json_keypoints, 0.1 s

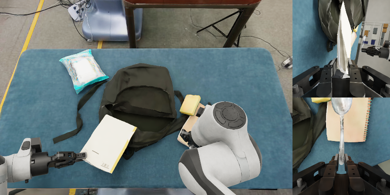R 326 -188 143, -4 2 -100, -46 -89 0, 12. L 286 234 141, 19 -89 -41, 19 -37 91, 23. Camera 221 -17 851, 39 1 -92, -1 -100 -1
{"right": {"points": [330.7, -189.9, 263.1, 333.6, -173.4, 143.2, 318.7, -202.0, 143.3]}, "left": {"points": [263.1, 341.1, 189.5, 289.7, 225.8, 160.3, 281.7, 241.7, 121.5]}}

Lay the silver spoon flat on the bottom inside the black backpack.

{"right": {"points": [330.1, -165.4, 263.3, 329.2, -154.3, 143.4, 320.1, -172.1, 143.5]}, "left": {"points": [271.7, 366.6, 188.3, 291.4, 254.2, 149.8, 288.6, 261.7, 131.5]}}
